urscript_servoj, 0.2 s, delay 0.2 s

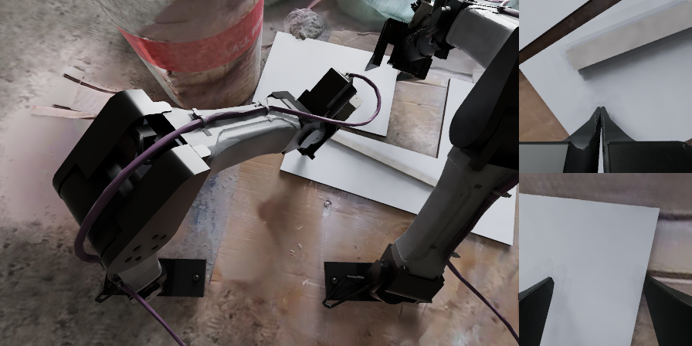R joints -13 132 102 -31 -13 4, 518 -309 27, 50 11 -86, -18 -96 -23, 87. L joints -48 115 75 -19 -1 0, 305 -101 27, 35 -36 -86, -74 -67 -2, 0. Camera 55 1 591, 30 3 -95, 2 -100 -2
servoj([-0.2258, 2.3116, 1.7776, -0.5429, -0.2222, 0.0688]) # right
rq_move(0) # right
servoj([-0.8339, 2.0127, 1.3009, -0.3323, -0.0139, 0.0076]) # left
rq_move(255) # left

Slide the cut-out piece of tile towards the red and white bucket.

servoj([-0.2638, 2.3531, 1.8272, -0.5297, -0.2580, 0.0447]) # right
servoj([-0.8367, 2.0277, 1.3014, -0.3392, -0.0002, 0.0067]) # left
